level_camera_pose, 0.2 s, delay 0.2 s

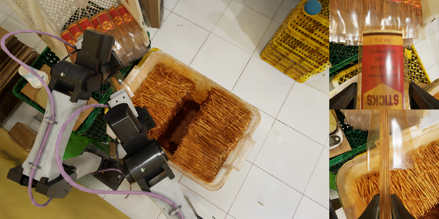R -104 606 142, -25 74 63, 87 -12 48, 12. L -186 610 300, -6 82 57, 84 -26 47, 53. Camera 925, -1 97 24, 100 1 0
R474652285475574563587488548012 L454653325494582557584474547053

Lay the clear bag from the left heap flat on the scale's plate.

R472651289476575562587488548010 L454653325494582557584474547048
